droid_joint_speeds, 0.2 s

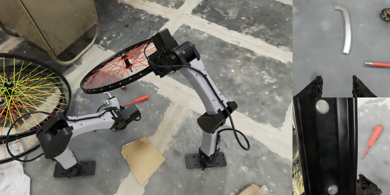R joints 34 107 133 -80 0 87, 357 -83 331, 48 33 -81, -65 -49 -58, 25. L joints -58 98 59 -42 -47 -78, 273 128 80, 68 29 -68, 40 -92 0, 35. Camera -158 -33 959, 50 -2 -87, -6 -100 -2

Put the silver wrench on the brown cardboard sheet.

[0.01, 0.00, 0.00, 0.00, 0.01, 0.00, 0.80, 0.24, 0.18, 0.05, 0.34, 0.02, 0.30, 0.64]
